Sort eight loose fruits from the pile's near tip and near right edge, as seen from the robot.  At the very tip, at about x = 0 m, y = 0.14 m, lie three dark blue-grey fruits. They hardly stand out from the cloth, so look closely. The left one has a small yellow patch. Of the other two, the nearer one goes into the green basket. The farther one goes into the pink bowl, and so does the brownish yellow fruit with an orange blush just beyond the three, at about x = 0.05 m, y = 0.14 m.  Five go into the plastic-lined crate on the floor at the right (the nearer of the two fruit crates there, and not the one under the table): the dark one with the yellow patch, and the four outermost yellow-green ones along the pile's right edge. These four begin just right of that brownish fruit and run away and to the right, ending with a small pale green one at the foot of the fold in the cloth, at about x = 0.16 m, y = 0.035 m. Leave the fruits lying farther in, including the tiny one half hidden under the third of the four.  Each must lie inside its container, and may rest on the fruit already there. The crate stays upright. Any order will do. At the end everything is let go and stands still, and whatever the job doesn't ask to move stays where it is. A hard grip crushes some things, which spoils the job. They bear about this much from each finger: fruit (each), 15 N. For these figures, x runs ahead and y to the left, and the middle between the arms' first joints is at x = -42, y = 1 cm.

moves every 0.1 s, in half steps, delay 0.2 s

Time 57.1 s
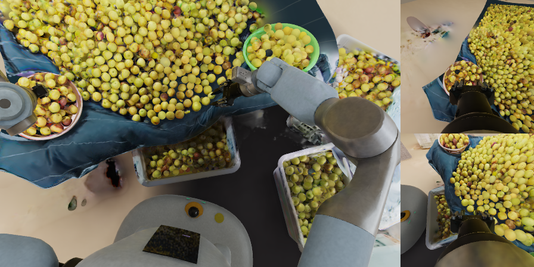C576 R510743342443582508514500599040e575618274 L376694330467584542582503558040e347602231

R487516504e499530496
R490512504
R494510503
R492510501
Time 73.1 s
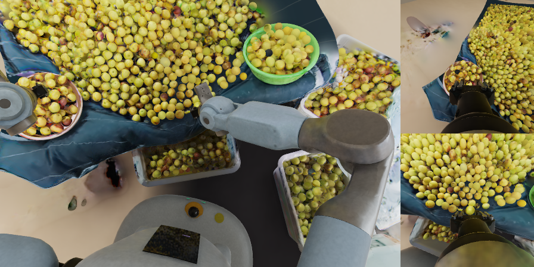C576 R499745335481591538590500544036e579623271 L376694330467584542582503558040e347602231

R548440437498506500500
R550438435498506500500
R552438433496508501500
R552438435496508499500
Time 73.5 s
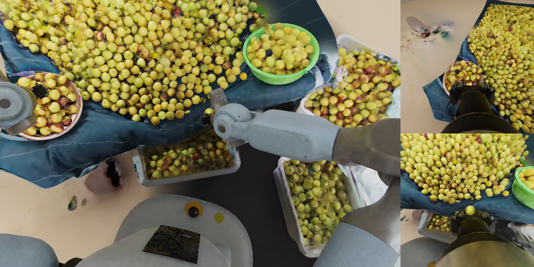C576 R512731322484592537593501538036e593613262 L376694330467584542582503558040e347602231

R552440437496508499500
R542450446
R534462458498504500500e530460459
R516480477e511474482
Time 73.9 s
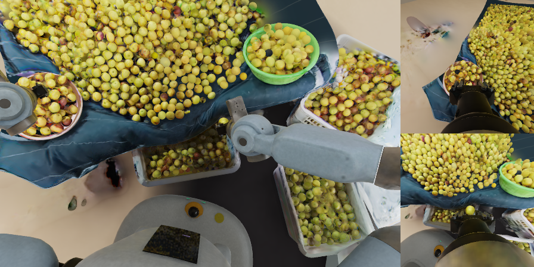C576 R521721312487593535595501532036e603606253 L376694330467584542582503558040e347602231

R505492495
hold
hold
hold
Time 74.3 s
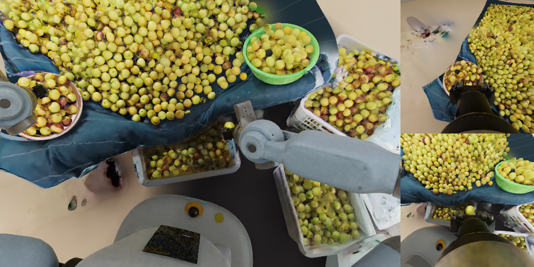C576 R525717308487593535595502531036e606602248 L376694330467584542582503558040e347602231

R511510502500502500500e502504498
R534540509494510503500e505514495
R572582517491520506500e509526492
R615620520488530504500e512536488
R656648509486534502500e514546484
R689660493486536500500e515550479
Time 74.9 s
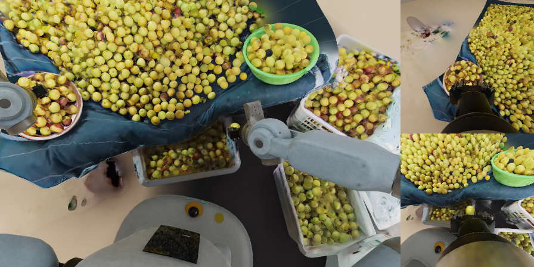C576 R533728309486594532597507522036e607605247 L376694330467584542582503558040e347602231

R722664470487534496500e514550475
R737654447490530491500e514550473
R741634428492524489500e514546471
R723606417492518487500e512540474
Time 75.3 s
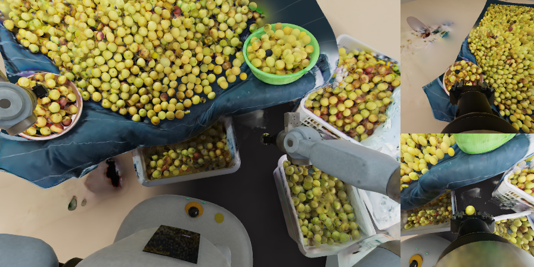C576 R576764304492597525600509496036e610615242 L376694330467584542582503558040e347602231

R697576419494512487500e508532476
R649548433496506490500e507524481
R594526458499504492500e504514489
R540510485e501506496
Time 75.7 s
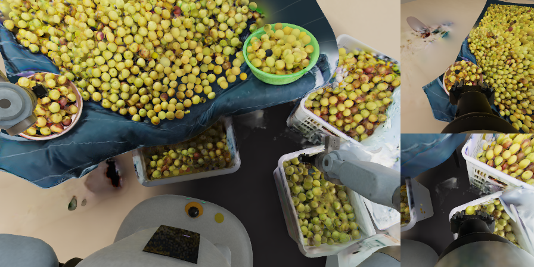C576 R611780290500598521599503487036e612622238 L376694330467584542582503558040e347602231

R508502499
hold
hold
hold
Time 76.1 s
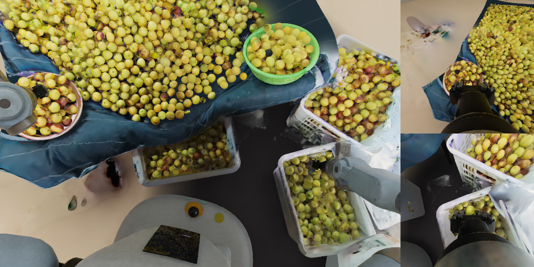C576 R619782286503598521599500486036e612624237 L376694330467584542582503558040e347602231

R501520504
R503534508
R503534508
R507526507
R505522505
R503518504
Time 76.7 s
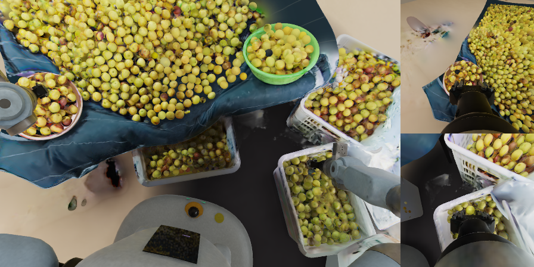C576 R619787287502598521599501486036e610629239 L376694330467584542582503558040e347602231

R503516504
R502514502
R504514501
R504514501
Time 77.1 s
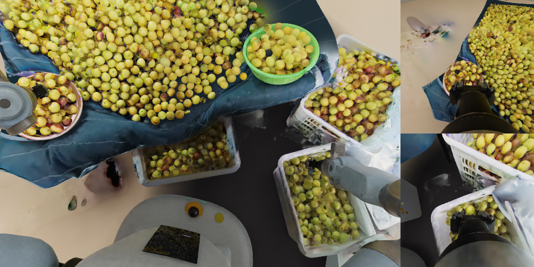C576 R619791288502598521599501486036e608632240 L376694330467584542582503558040e347602231

R506512499
R506508497
R505504495
R505502495
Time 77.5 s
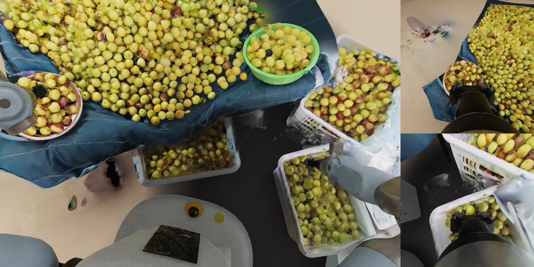C576 R619793289502598522599501486036e607634241 L376694330467584542582503558040e347602231

R505502495
R503502495
R503502495
R503502495
R503502495
R504500497
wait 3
R502500498498500498514
R502500498498500500509
R497476496500500500506
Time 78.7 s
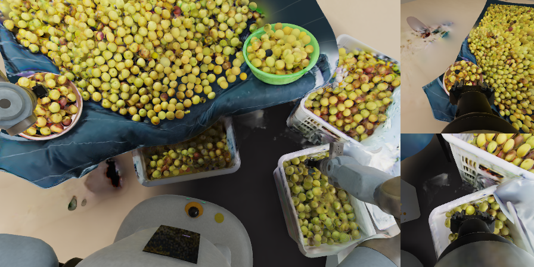C576 R619793289502598522599501486037e607634241 L376694330467584542582503558040e347602231

R499450494
R480438503502494500500
R451438520505486503500
R422430543507482507500
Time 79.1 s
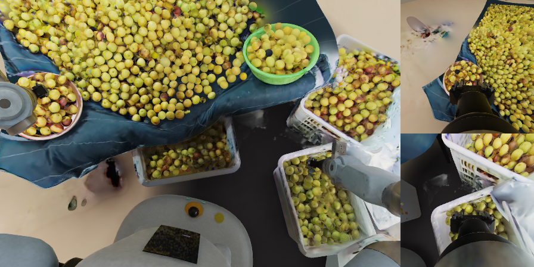C576 R620787287504598521599499486044e610629239 L376694330467584542582503558040e347602231

R421424548509482507500
R419420548509482507500
R418420544507482507500
R418420546507480507500
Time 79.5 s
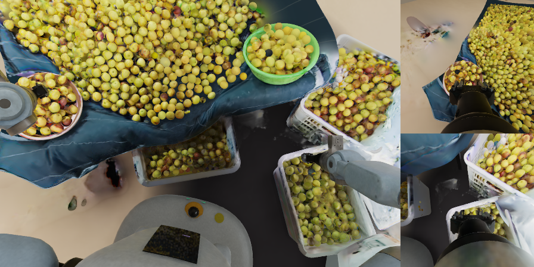C576 R607771295499597525600501499044e613616238 L376694330467584542582503558041e347602231

R419420548509480505500
R420420546509482505500
R418420544507480507500
R420418544509480507500
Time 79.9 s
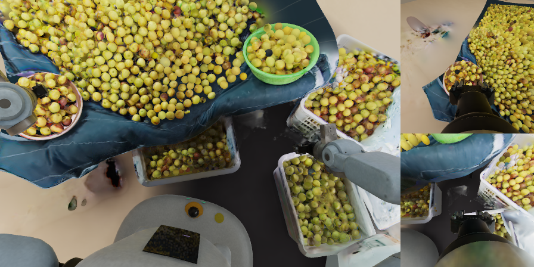C576 R595758302494596529599503510044e613607237 L376694330467584542582503558041e347602231

R420418546509480505500
R420418544507480505500
R421416548509480505500
R432430540509484505500
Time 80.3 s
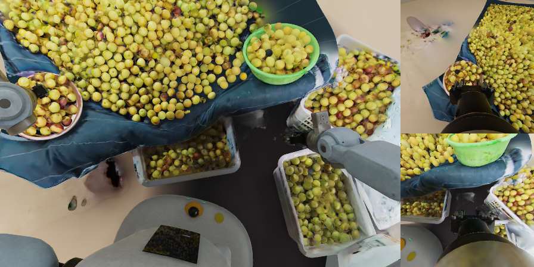C576 R581743309488594532597505523044e613598237 L376694330467584542582503558041e347602231

R442444530507486505500
R464468516503492504500
R481484509
R488494504
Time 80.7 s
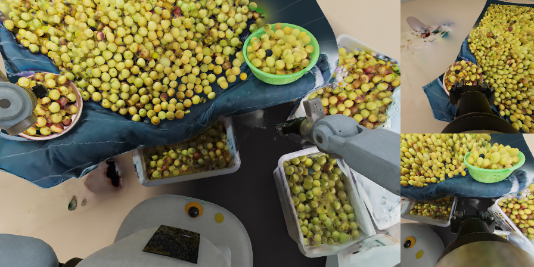C576 R571731316483592534594505532044e611592237 L376694330467584542582503558041e347602231

R488494504
R488494504
R488494504
R490494502
R494496501
R496498501
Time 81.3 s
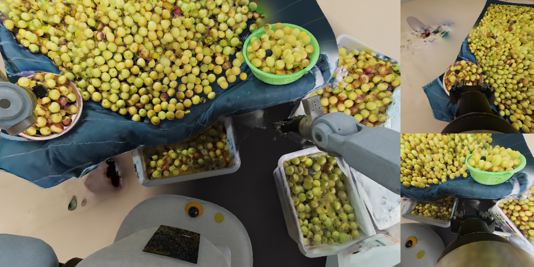C576 R570730316482592534594506533044e611592237 L376694330467584542582503558041e347602231

hold
hold
R484500525504490499500e489504520
R432506580514468500500e462516567
R359512629525446504500e427536613
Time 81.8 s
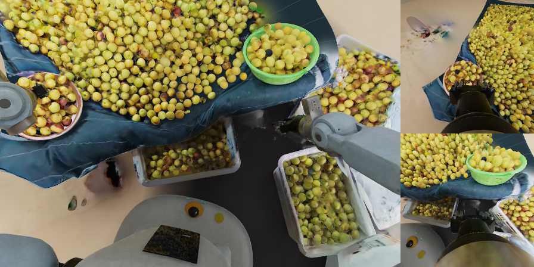C576 R567730317481592535593506536044e608593242 L376694330467584542582503558041e347602231

R296520629528434510500e403554627
R286524592522436511500e402562609
R347520545511456508500e430548568
R442508520505484503500e472522525
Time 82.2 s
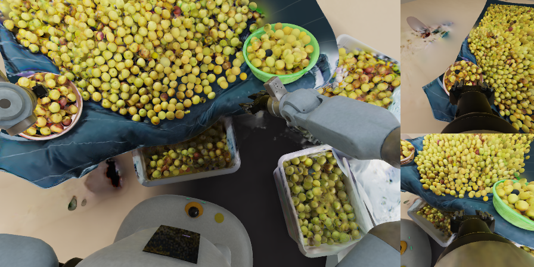C576 R528733340458583537567501574044e596599259 L376694330467584542582503558041e347602231

R502504510
R507502505
R504502501
R504502501
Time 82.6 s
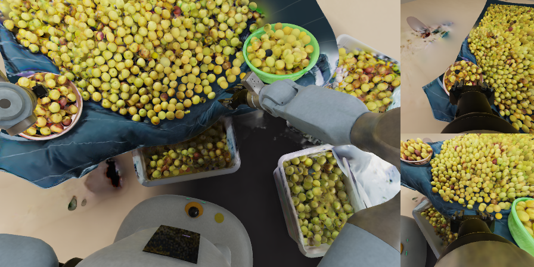C576 R520733342454582535562501579044e589604266 L376694330467584542582503558041e347602231

R504502501
R504502501
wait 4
R487524510500500500495
R475548520502500500495
R478536514500500502495
R482530513
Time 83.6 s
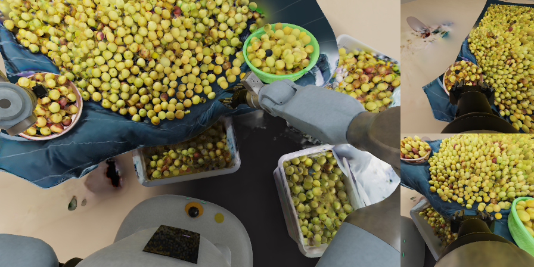C576 R519738344455582535562500579040e587607267 L376694330467584542582503558041e347602231

R483530521
R476532514
R487520510
R489514510
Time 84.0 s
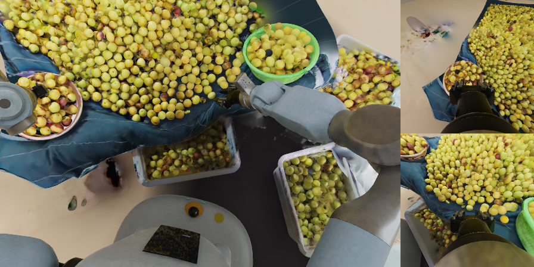C576 R516744347455582535562500579038e583613270 L376694330467584542582503558041e347602231

R487514510
R485514509
R489512506
R490512504e500520498
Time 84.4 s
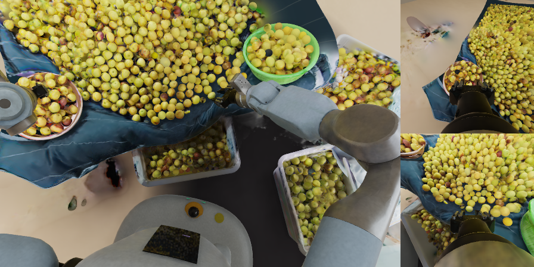C576 R514748349455582536562500579038e580617272 L376694330467584542582503558041e347602231

R490512504e501520496
R492512501
R494512503
R496510499
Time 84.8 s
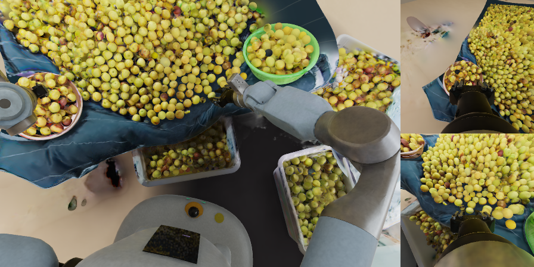C576 R512750350454581536562500578038e579620272 L376694330467584542582503558041e347602231

R497506496
R499504496
R499504496
R499502496
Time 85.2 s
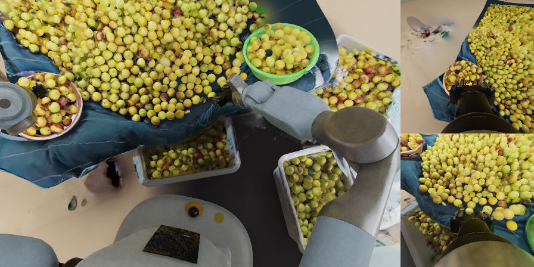C576 R512751351454581536562500578038e578622272 L376694330467584542582503558041e347602231

R499502496
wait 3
R499504496500500500495
R499504492500500500495
R499504494500500500492
R501502496500500500492
R504502497500500498492
R506502499500500498492
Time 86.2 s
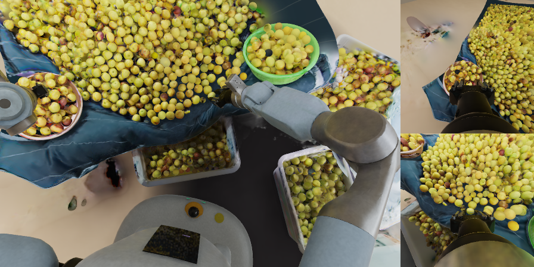C576 R511751350454581536562500579030e578622272 L376694330467584542582503558041e347602231

R506502501500500498492
R506502501500500500495
R506502501500500500495
R506502501502500500506
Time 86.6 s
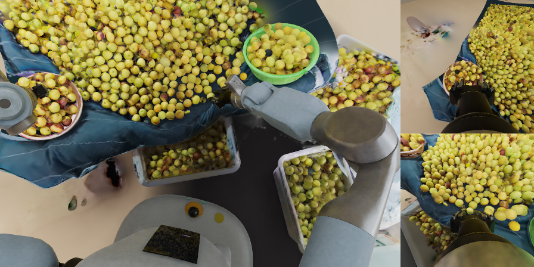C576 R510751350454581536562501579026e578622272 L376694330467584542582503558041e347602231

R513476492
R521450482
R526424475498504498500
R524410474496506499500
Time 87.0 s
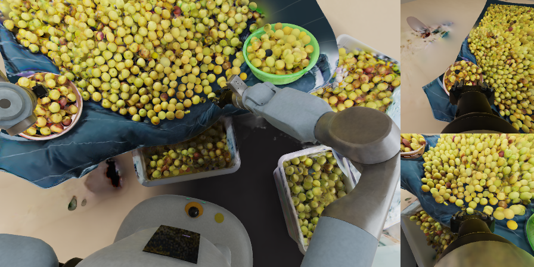C576 R513746348454581536562500579026e582617270 L376694330467584542582503558041e347602231

R516392473496508503500
R512380476499508504500
R512376476500508502500
R513376478500508502500
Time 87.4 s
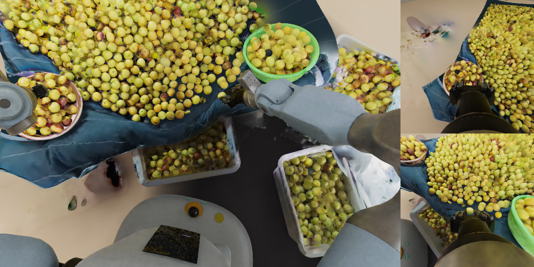C576 R521731342458584536566501575026e591604264 L376694330467584542582503558041e347602231

R505394481499506504500
R504414487500506502500
R495450495
R486474502
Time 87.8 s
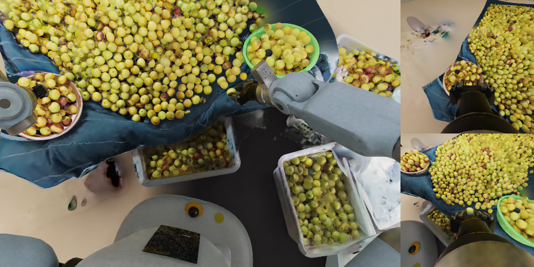C576 R527711337461585537571502570026e598590254 L376694330467584542582503558041e347602231

R487488504
R487488506
R489488506
R489488506
